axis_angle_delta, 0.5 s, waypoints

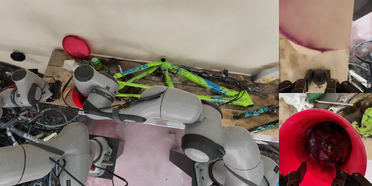R 291 418 191, 0 25 -97, 1 -97 -25, 57. L 298 713 15, -2 -1 -100, -100 -3 2, 32. Camera 103 100 1007, 29 4 -96, 15 -99 0

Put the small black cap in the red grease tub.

right position: 0.3 -8.8 4.5; rotation: -0.83 0.37 0.41 3.3; gripper: 5.7
left position: 2.6 -3.2 10.0; rotation: -0.78 -0.17 0.61 11.4; gripper: 0.0
